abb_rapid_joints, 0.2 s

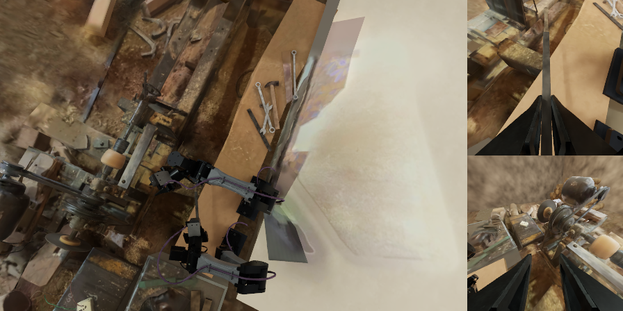R joints 2 79 62 -8 -52 -20, 378 2 331, 53 81 -26, 84 -55 0, 40. L joints 17 57 27 -48 45 70, 185 76 122, 34 -64 -69, -86 -51 5, 13. Camera 80 -99 1344, 7 -15 -99, -90 -43 0
T_ROB_R: MoveAbsJ [2.2,79.2,62.4,-8.0,-52.1,-19.6], vmax, fine, tool0;
T_ROB_R: g_MoveTo 40.1;
T_ROB_L: MoveAbsJ [16.8,57.3,27.2,-48.3,45.4,70.0], vmax, fine, tool0;
T_ROB_L: g_MoveTo 13.1;

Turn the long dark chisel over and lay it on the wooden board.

T_ROB_R: g_MoveTo 40.4;
T_ROB_L: MoveAbsJ [10.2,62.0,25.1,-39.6,48.6,73.2], vmax, fine, tool0;
T_ROB_L: g_MoveTo 0.0;
